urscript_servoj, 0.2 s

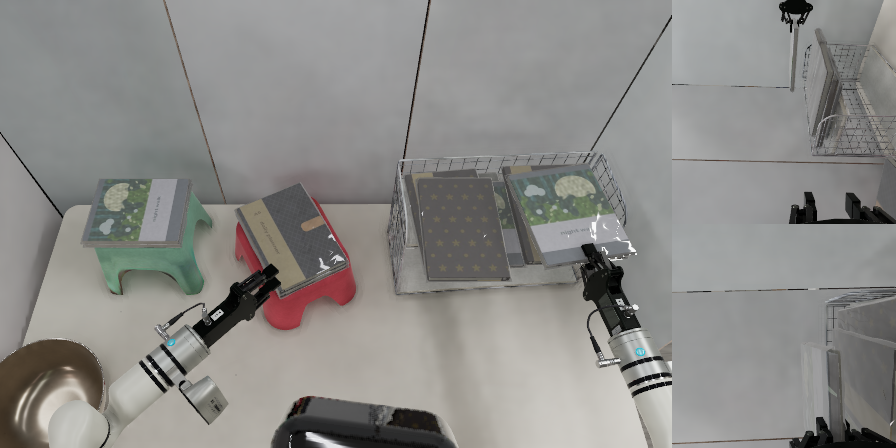R joints -7 64 -137 -85 65 -50 90, 421 -398 307, 99 17 0, 1 -1 -100, 12. L joints 12 -115 94 93 64 50 8, 387 101 289, 71 -71 0, 0 0 -100, 35. Camera -2 3 1048, 54 -1 -84, -1 -100 0
servoj([-0.1252, 1.1209, -2.3840, -1.4828, 1.1415, -0.8787, 1.5783]) # right
rq_move(204) # right
servoj([0.2019, -2.0057, 1.6331, 1.6150, 1.1099, 0.8679, 0.1467]) # left
rq_move(107) # left

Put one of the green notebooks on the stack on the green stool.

servoj([-0.1112, 1.1297, -2.4045, -1.5166, 1.1204, -0.8608, 1.5661]) # right
rq_move(255) # right
rq_move(109) # left
